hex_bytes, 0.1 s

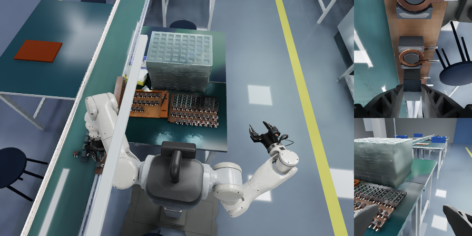R 450 984 511, -27 26 93, 96 1 28, 82. L -448 1194 374, -4 79 -61, 100 -1 -8, 21. Camera 1243, 1 87 49, 100 -2 0

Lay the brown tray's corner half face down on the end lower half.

8008008008008008000007FE7FE803800800800974
